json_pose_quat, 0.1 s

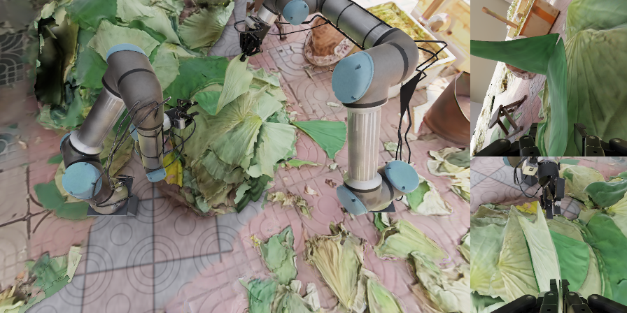R 554 -18 404, -29 48 -83, 80 59 6, 6. L 408 205 243, 65 -65 -40, -51 1 -86, 45. Camera -286 17 1196, 42 0 -91, -1 -100 -1
{"right": {"position": [0.554, -0.018, 0.404], "rotation": [0.249, -0.422, -0.857, -0.158], "gripper": 0.006}, "left": {"position": [0.408, 0.205, 0.243], "rotation": [0.117, -0.455, 0.702, -0.535], "gripper": 0.045}}

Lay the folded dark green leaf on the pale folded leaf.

{"right": {"rotation": [0.250, -0.422, -0.857, -0.158], "gripper": 0.000}, "left": {"position": [0.417, 0.188, 0.223], "rotation": [0.134, -0.467, 0.666, -0.566], "gripper": 0.046}}
